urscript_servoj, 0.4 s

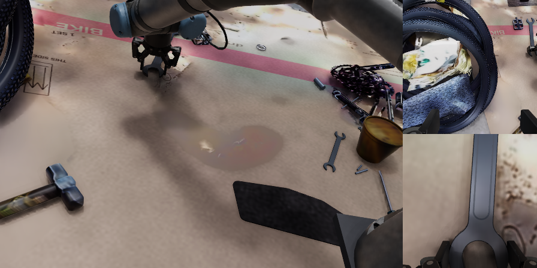R joints -55 -177 -42 -44 86 37, 798 -22 25, 17 0 -99, -4 -100 0, 66. L joints -46 -53 -110 -86 72 41, 368 441 749, 48 -1 -88, -1 -100 0, 87. Camera -237 -61 708, 75 -11 -66, 3 -98 20
servoj([-0.9646, -3.0863, -0.7395, -0.7627, 1.4984, 0.6382]) # right
rq_move(62) # right
servoj([-0.7990, -0.9220, -1.9270, -1.5086, 1.2545, 0.7238]) # left
rq_move(1) # left

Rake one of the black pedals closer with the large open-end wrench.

servoj([-0.9777, -3.1341, -0.6336, -0.8270, 1.5058, 0.6027]) # right
rq_move(180) # right
